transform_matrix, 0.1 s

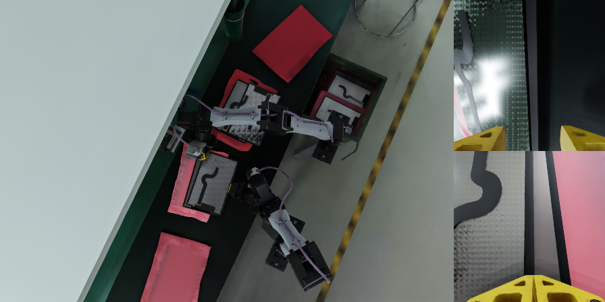R 438 63 27, -21 72 -66, 98 12 -18, 0. L 265 127 36, 68 9 -73, -73 -7 -68, 32. Camera 291 136 1486, 4 -9 -99, -91 -42 0
right matrix: 0.055 0.976 -0.210 0.438 0.681 0.117 0.723 0.063 0.730 -0.183 -0.658 0.027; gripper: 0.000
left matrix: 0.107 -0.729 0.676 0.265 -0.994 -0.066 0.087 0.127 -0.019 -0.681 -0.732 0.036; gripper: 0.032

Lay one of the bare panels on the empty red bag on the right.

right matrix: 0.064 0.974 -0.219 0.436 0.686 0.117 0.718 0.064 0.724 -0.196 -0.661 0.023
left matrix: 0.107 -0.726 0.680 0.265 -0.994 -0.067 0.085 0.128 -0.016 -0.685 -0.729 0.038
